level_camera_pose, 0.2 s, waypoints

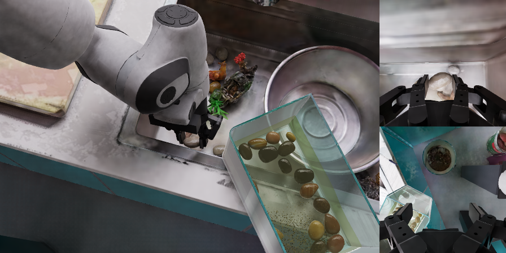R 206 531 -105, 1 100 -1, -59 -1 -81, 85. L 5 943 263, 8 93 -35, -95 18 27, 37. Camera 1031, 0 96 29, 100 0 0
R552633224501600499441499419085 L501736316508593465405518527037

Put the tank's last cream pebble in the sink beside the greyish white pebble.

L502743315508593465406518527000
